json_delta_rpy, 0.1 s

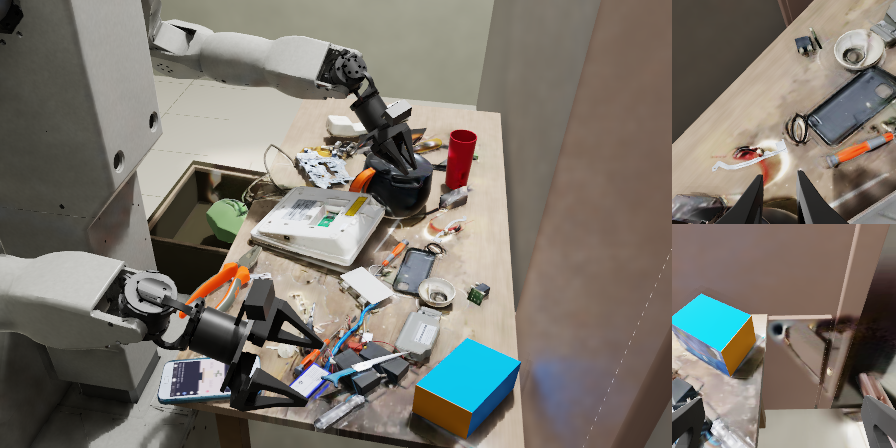R 448 -247 164, 94 1 -34, 0 -100 -2, 89. L 529 269 155, 64 -40 -65, -69 -67 -26, 19. Camera 565 -738 777, -13 78 -61, 98 18 2

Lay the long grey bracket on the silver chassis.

{"left": {"position": {"x": 5.6, "y": 1.0, "z": -0.3}, "rotation": {"roll": 1.9, "pitch": 1.3, "yaw": -3.4}, "grip": 0.22}}
